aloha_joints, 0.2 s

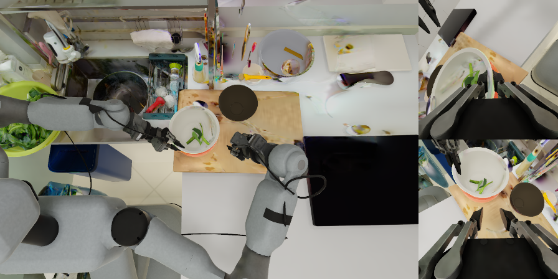R joints -156 28 139 96 37 -15 -87, 287 -518 223, 42 38 -82, 81 -57 15, 41. L joints 144 86 -109 -94 -49 12 35, 289 -321 141, -21 -69 -70, -66 62 -42, 10. Camera 39 -426 1109, 28 -1 -96, -2 -100 0
[2.506, 1.505, -1.900, -1.644, -0.853, 0.210, 0.609, 0.10, -2.731, 0.496, 2.422, 1.681, 0.642, -0.261, -1.522, 0.41]

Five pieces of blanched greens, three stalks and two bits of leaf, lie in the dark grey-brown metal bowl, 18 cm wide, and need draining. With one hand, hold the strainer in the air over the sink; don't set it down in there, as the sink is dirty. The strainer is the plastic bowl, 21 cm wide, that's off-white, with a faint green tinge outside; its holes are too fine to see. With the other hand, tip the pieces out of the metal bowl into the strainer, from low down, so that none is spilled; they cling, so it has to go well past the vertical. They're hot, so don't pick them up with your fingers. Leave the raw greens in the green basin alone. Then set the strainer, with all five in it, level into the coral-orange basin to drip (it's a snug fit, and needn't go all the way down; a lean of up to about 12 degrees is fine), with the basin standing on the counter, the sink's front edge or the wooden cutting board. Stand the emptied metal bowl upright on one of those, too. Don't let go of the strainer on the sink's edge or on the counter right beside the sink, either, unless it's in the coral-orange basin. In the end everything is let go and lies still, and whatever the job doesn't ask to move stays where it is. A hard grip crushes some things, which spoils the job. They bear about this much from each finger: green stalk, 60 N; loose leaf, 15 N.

[2.547, 1.502, -1.913, -1.642, -0.812, 0.220, 0.620, 0.00, -2.731, 0.496, 2.422, 1.681, 0.642, -0.261, -1.522, 0.42]
